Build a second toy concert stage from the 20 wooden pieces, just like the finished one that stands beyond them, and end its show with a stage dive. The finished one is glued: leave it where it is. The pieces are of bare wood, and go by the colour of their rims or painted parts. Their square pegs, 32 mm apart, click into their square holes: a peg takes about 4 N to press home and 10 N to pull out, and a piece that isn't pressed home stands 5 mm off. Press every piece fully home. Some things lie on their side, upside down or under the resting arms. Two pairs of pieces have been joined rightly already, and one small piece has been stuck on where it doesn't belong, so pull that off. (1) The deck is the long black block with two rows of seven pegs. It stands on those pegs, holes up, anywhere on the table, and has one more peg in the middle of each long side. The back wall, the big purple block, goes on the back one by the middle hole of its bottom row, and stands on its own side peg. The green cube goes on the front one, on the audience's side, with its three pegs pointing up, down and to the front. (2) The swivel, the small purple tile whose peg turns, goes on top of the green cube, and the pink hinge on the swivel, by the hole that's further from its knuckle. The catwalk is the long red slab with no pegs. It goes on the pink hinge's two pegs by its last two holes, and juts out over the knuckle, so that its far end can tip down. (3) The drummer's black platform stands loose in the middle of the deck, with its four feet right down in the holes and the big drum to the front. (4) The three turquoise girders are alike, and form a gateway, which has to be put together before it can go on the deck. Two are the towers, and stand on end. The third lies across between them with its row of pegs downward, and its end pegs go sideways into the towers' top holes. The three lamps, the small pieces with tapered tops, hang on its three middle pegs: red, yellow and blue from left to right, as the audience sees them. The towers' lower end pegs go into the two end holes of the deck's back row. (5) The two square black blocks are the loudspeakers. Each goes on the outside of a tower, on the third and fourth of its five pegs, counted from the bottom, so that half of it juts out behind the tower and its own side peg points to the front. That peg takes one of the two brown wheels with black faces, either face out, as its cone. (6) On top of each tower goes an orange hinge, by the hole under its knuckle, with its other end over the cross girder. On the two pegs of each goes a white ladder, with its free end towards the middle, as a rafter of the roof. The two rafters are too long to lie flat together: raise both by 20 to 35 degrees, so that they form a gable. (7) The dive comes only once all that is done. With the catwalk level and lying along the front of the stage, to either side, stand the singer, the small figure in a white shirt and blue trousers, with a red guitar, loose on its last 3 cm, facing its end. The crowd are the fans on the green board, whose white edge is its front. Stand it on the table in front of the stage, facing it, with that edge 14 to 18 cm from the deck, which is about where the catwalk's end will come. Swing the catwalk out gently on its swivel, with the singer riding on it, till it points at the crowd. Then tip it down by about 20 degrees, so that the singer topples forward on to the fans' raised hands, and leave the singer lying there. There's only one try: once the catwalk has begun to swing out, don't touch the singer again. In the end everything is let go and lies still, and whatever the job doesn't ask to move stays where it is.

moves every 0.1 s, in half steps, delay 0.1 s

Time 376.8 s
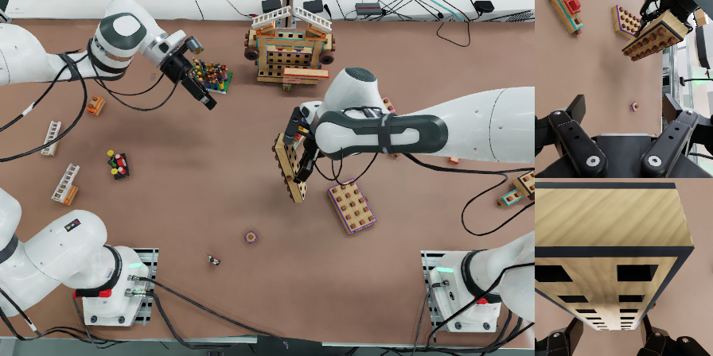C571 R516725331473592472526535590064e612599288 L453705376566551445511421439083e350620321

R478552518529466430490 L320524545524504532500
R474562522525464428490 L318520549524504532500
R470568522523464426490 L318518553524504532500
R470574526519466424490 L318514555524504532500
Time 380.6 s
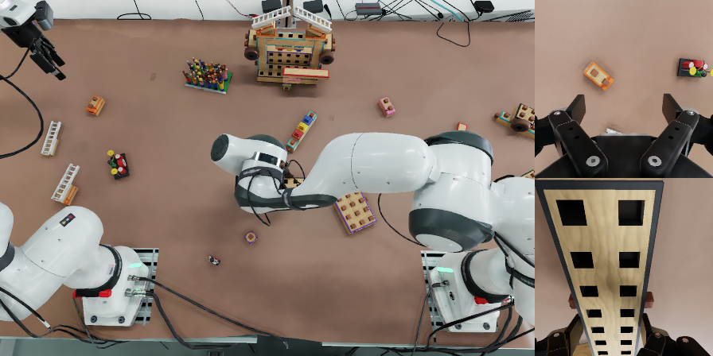C571 R514751331552586499502500600063e574634293 L334712411527594477540468414083e338619313

R500538502 L502500496
R500538502 L502502496
R500538502 L502502496
R500540502 L502502496
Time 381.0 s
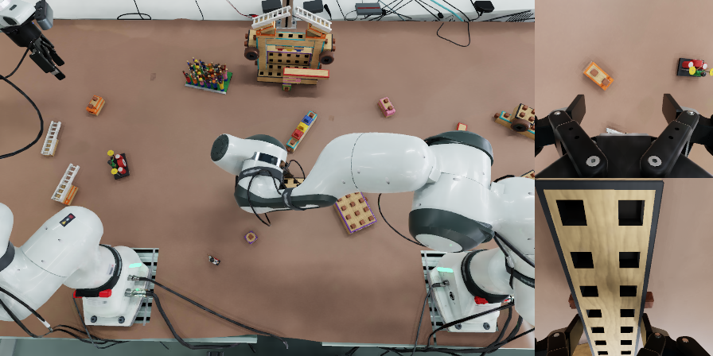C571 R514751331552586499502500600063e574634293 L334712411527594477540467414083e338619312

R500544502
R500544502
R500544502
R500544502
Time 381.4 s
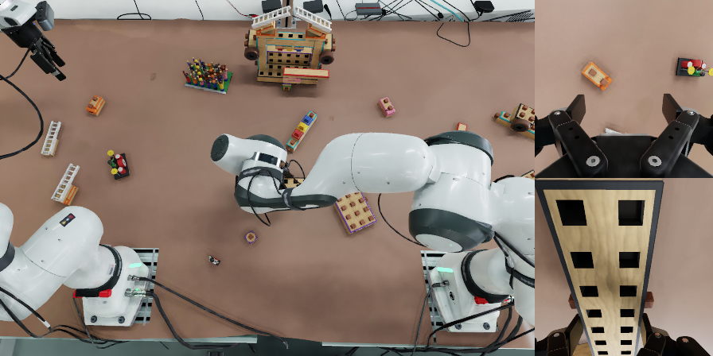C571 R514751331552586499502500600063e574634293 L334712410526594476540467414083e339619312

R500544502
R500544502
R500544502
R500544502
R500544502
R500544502
R500544502
R500544502
R500544502
R500544502
R500500500500500500490
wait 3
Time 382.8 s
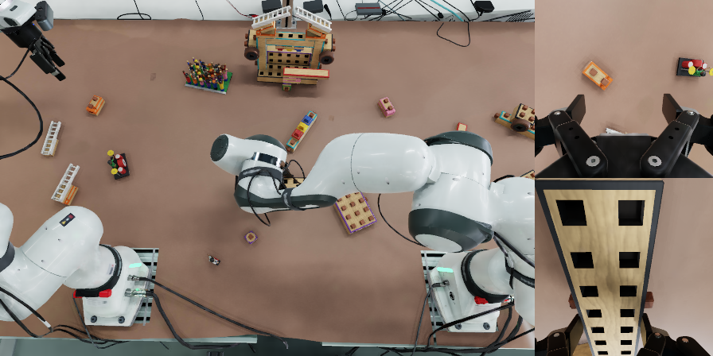C571 R514751331552586499502500600063e574634293 L334712410526594477540468414083e338619312

hold
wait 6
R502500498500500500519
R502500498500500500519
R502500498500500500519
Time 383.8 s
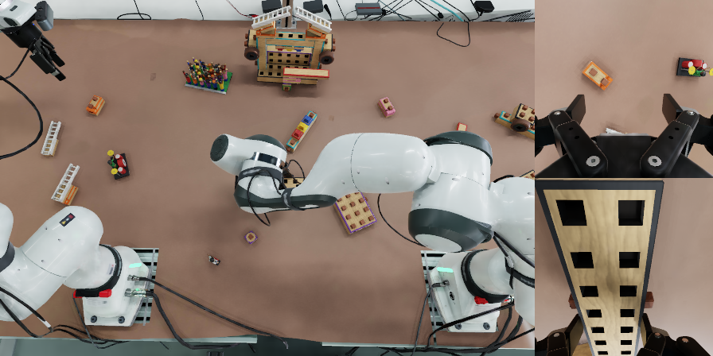C571 R514751331552586499502500600068e574634293 L334712410526594477540468414083e338619312

R502500498500500500514
hold
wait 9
R488472500 L516502476500502502505
R476446500 L530504454502502506505
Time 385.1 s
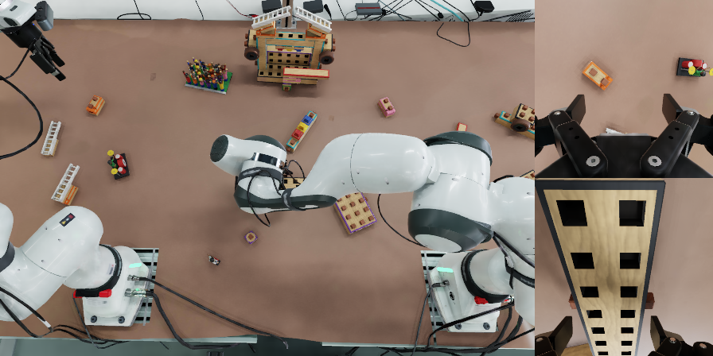C571 R514752331552586500501500600082e574634293 L335712410526594477540468414083e339618311

R486396506 L557504412506504514505
R502354510 L575502377508506524500
R530328518498500504500 L585500343508510534500
R554318520498498510500 L587500321508510544500
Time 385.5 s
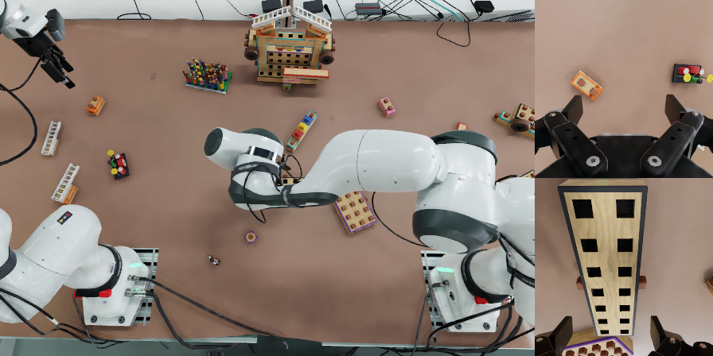C571 R512737332551586500503498600082e578628292 L346714400522596481539474412088e349607301

R596346531496498514500 L582500313510512550500
R636376537494496516500 L574500313512514552500
R668426541494496518500 L561514320512514556500
R684462543494496520500 L553524334514516560500
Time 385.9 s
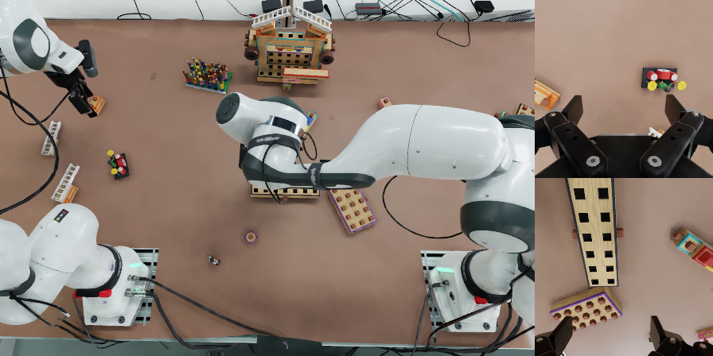C571 R521717339546589500503498600082e589614290 L362717379507598483538482409088e375594286

R692486542496496522500 L543556370516516554500
R694494542496496522500 L539584402516516544500
R690494542498496524500 L528598438512510528500
R684488541498496524500 L528602464508506512500
